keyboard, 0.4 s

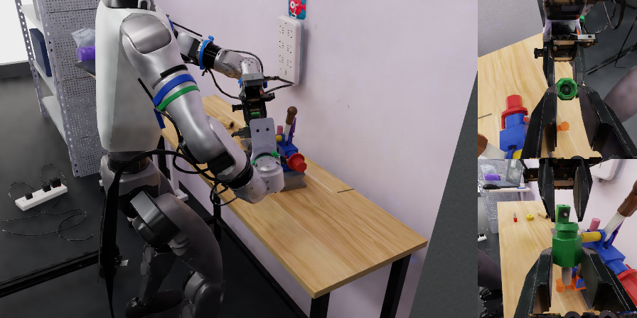R 48 447 878, -7 9 99, 99 -10 8, 26. L 43 410 898, 11 49 -86, -99 10 -8, 20. Camera 585, 0 48 88, 100 0 0

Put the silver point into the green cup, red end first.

R> x26 L> a4 r26 w18 q5 x1
